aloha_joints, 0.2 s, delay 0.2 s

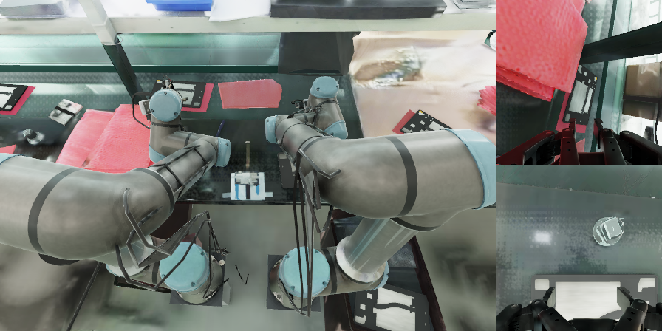R joints -81 -98 -123 -47 90 -178, 481 -207 65, 3 1 -100, 13 -99 0, 87. L joints 80 -91 134 -177 -69 71, 557 279 219, 71 23 -67, 64 20 74, 29. Camera -117 -23 930, 50 3 -87, 4 -100 -1
[1.393, -1.596, 2.335, -3.082, -1.212, 1.234, 0.34, -1.408, -1.712, -2.143, -0.821, 1.574, -3.108, 1.00]

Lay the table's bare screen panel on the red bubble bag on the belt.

[1.393, -1.595, 2.335, -3.083, -1.211, 1.233, 0.34, -1.409, -1.899, -2.116, -0.662, 1.574, -3.109, 1.00]
